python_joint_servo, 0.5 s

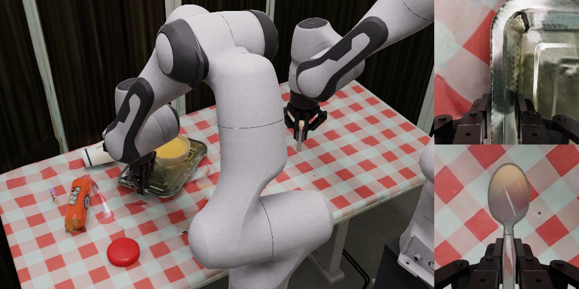R joints 16 -9 1 -154 0 145 12, 389 -127 146, 0 -1 -100, -63 -78 1, 9. L joints -12 25 14 -131 -15 155 -69, 524 284 28, 0 0 -100, 62 -79 0, 20. Camera -538 626 1059, 69 -37 -63, -47 -88 0
right.servo_j([0.286, -0.156, 0.024, -2.685, -0.006, 2.526, 0.210])
right.gripper.move(0.009)
left.servo_j([-0.213, 0.436, 0.251, -2.293, -0.257, 2.705, -1.201])
left.gripper.move(0.020)

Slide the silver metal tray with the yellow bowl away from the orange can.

right.servo_j([0.304, -0.152, 0.005, -2.682, 0.001, 2.531, 0.061])
right.gripper.move(0.000)
left.servo_j([-0.274, 0.263, 0.278, -2.499, -0.187, 2.744, -1.194])
left.gripper.move(0.000)
